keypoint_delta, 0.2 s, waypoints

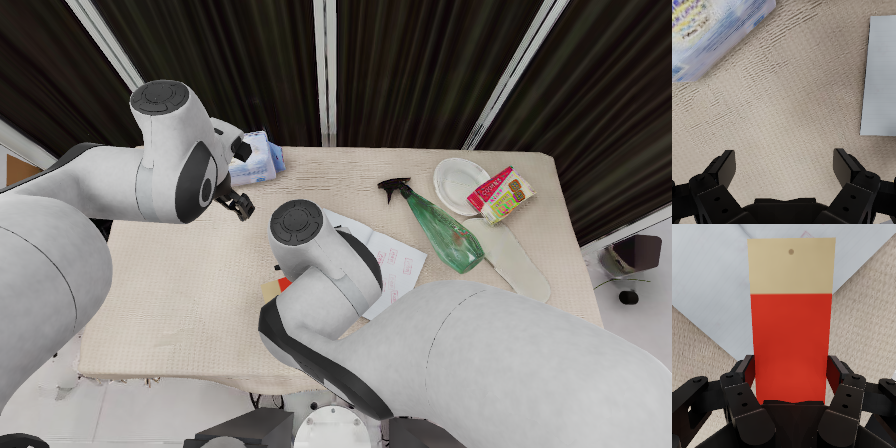R -52 748 182, 0 100 0, 31 0 -95, 63. L -231 675 324, -4 100 2, 89 5 -45, 85. Camera 862, 0 92 39, 100 0 0

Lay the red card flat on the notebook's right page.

R543496499506500460494500542 L500500500
